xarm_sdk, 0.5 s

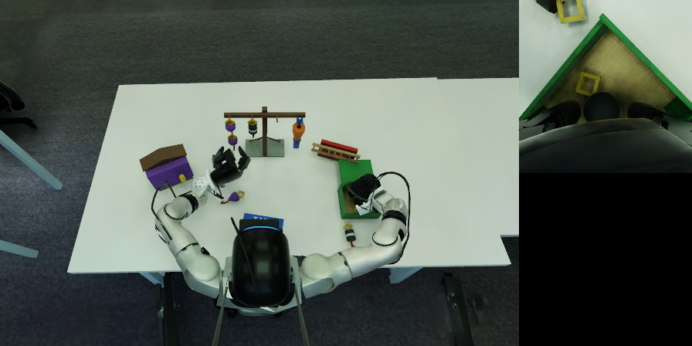R 287 -334 31, -12 -2 -99, 73 67 -10, 45, tips -30 59 130, -31 112 124, -56 44 53. L 420 94 153, 100 -2 -9, -2 -100 3, 47, tips 27 55 123, 31 114 125, 53 41 49. Camera -126 -10 995, 48 1 -88, 0 -100 -2
right.set_servo_cartesian([287.1, -334.2, 31.4, -174.2, -3.7, 132.3])
right.set_gripper_position(400)
right.move_thumb(-30.5, 58.9, 129.8)
right.move_index(-31.4, 111.8, 124.4)
right.move_middle(-56.1, 43.8, 53.1)
left.set_servo_cartesian([420.4, 93.9, 153.3, 161.6, -84.5, 17.2])
left.set_gripper_position(421)
left.move_thumb(26.6, 54.6, 123.2)
left.move_index(31.1, 113.6, 125.0)
left.move_middle(52.8, 40.5, 48.7)

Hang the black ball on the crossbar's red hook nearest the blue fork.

right.set_servo_cartesian([285.7, -337.0, 25.9, -173.6, -3.1, 132.1])
right.set_gripper_position(217)
right.move_thumb(-29.5, 64.5, 129.1)
right.move_index(-30.3, 108.1, 124.0)
left.set_servo_cartesian([420.4, 93.9, 153.3, 161.4, -84.5, 17.4])
left.set_gripper_position(470)
left.move_thumb(26.4, 55.3, 123.1)
left.move_index(31.0, 113.0, 125.0)
